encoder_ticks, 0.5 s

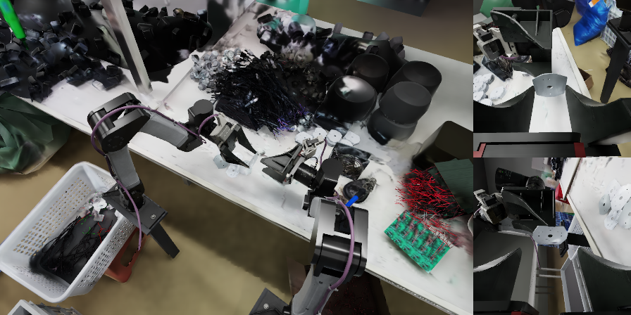R joints 21 113 52 60 -69 74, 309 -8 173, 0 100 0, 25 0 -97, 87. L joints -18 98 38 58 72 15, 299 45 174, 0 -100 -1, -97 0 -24, 47. Camera -92 -187 908, 43 31 -85, 59 -81 0
2287,3339,2638,2734,1266,2895,87,1840,3158,2485,2706,2866,2218,47

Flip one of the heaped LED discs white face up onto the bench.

2287,3339,2638,2733,1266,2895,87,1840,3152,2486,2705,2866,2218,36
